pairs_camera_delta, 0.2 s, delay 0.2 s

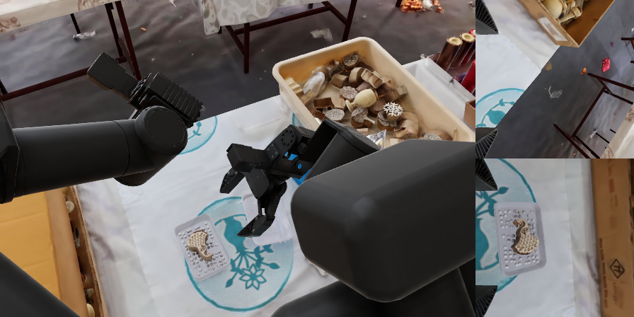R -24 124 870, -58 65 49, -35 -74 57, 108. L -214 -71 839, -44 6 89, 48 -83 29, 108. Camera 880, 0 -59 -80

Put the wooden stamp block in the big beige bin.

R: position x=-43 y=+38 z=+2 rotation rx=+3.9 ry=-0.2 rz=-10.6 | L: position x=-2 y=-5 z=-4 rotation rx=+0.5 ry=-0.1 rz=-0.8 grip=-1
